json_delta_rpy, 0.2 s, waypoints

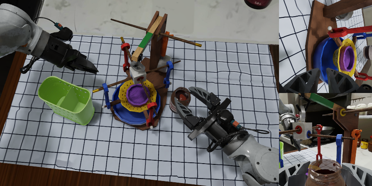R 373 -111 184, 68 73 0, 73 -68 0, 46. L 465 159 127, -6 -76 -64, -26 -61 75, 9. Camera 88 -12 806, 42 3 -91, 8 -100 0

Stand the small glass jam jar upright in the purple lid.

{"right": {"position": {"x": -0.1, "y": 5.7, "z": 2.9}, "rotation": {"roll": 0.3, "pitch": -0.3, "yaw": 0.2}, "grip": 0.00}, "left": {"position": {"x": 0.3, "y": -0.6, "z": 0.5}, "rotation": {"roll": 0.0, "pitch": -0.1, "yaw": 0.1}, "grip": 0.10}}
